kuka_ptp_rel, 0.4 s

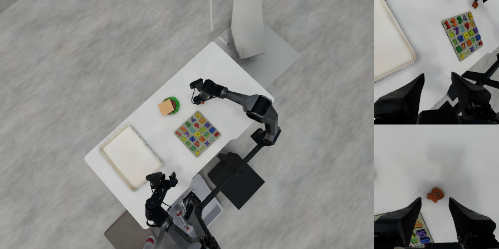R joints 16 127 -99 -1 66 32, 426 -177 42, 0 0 -100, -25 -97 0, 59. L joints 20 75 -38 -33 61 61, 219 279 126, 19 -42 -89, -40 -86 32, 60. Camera 290 79 943, 9 -8 -99, -66 -75 0

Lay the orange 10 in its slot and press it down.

R: GRIP(60.4)
L: PTP_REL {A1 -0.01, A2 0.06, A3 -0.32, A4 0.31, A5 0.21, A6 -0.06}
L: GRIP(60.3)
